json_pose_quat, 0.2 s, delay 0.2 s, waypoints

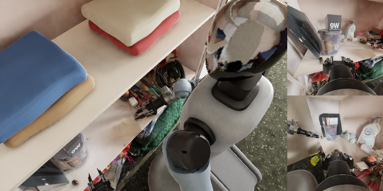R 347 59 101, 42 78 -46, 88 -47 0, 26. L 307 410 72, 85 -25 -46, -28 -96 0, 41. Camera -46 445 1124, 37 -42 -83, -75 -66 0
{"right": {"position": [0.347, 0.059, 0.101], "rotation": [0.268, -0.734, -0.439, -0.444], "gripper": 0.026}, "left": {"position": [0.307, 0.410, 0.072], "rotation": [0.073, 0.845, -0.120, 0.516], "gripper": 0.041}}

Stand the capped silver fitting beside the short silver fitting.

{"right": {"position": [0.363, 0.132, 0.093], "rotation": [0.321, -0.676, -0.523, -0.408], "gripper": 0.000}, "left": {"position": [0.321, 0.303, 0.092], "rotation": [0.167, 0.809, -0.273, 0.493], "gripper": 0.046}}
